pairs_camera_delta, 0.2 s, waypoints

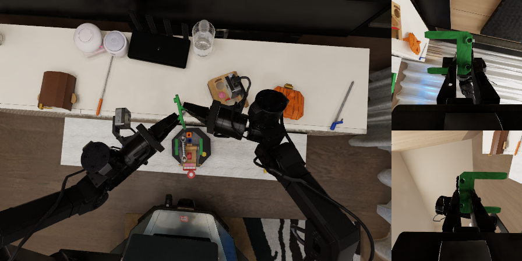R -16 -49 548, -95 -29 11, 5 21 98, 14. L -43 -27 549, 75 -65 11, -6 -23 -97, 24. Camera 870, -1 -5 -100

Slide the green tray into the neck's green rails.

R: position x=-1 y=+0 z=+2 rotation rx=+0.0 ry=+0.0 rz=+0.0 grip=-14 | L: position x=+0 y=+0 z=+0 rotation rx=+0.0 ry=+0.0 rz=+0.1 grip=+15
